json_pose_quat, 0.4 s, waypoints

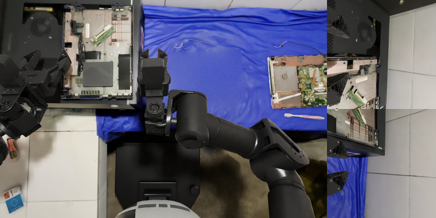R 531 17 265, 87 3 -50, 4 -100 0, 25. L 528 336 265, 87 3 -50, 3 -100 0, 71. Camera 301 -1 843, 8 -3 -100, 1 -100 3
{"right": {"position": [0.531, 0.017, 0.265], "rotation": [0.011, -0.865, -0.016, -0.501], "gripper": 0.025}, "left": {"position": [0.528, 0.336, 0.265], "rotation": [0.007, -0.866, -0.015, -0.499], "gripper": 0.071}}

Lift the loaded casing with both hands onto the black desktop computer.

{"done": true}
